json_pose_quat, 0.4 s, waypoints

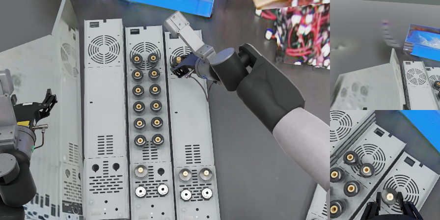R 616 53 54, 41 40 -82, 69 -72 -1, 31. L 438 376 205, 79 15 -59, 20 -98 1, 70. Camera 114 60 1097, 33 2 -94, 7 -100 0
{"right": {"position": [0.616, 0.053, 0.054], "rotation": [0.114, -0.886, -0.353, -0.278], "gripper": 0.031}, "left": {"position": [0.438, 0.376, 0.205], "rotation": [0.039, -0.887, -0.090, -0.451], "gripper": 0.070}}

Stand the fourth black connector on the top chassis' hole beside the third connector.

{"right": {"position": [0.507, 0.040, 0.071], "rotation": [0.140, -0.846, -0.439, -0.268], "gripper": 0.020}, "left": {"rotation": [0.038, -0.887, -0.090, -0.451]}}
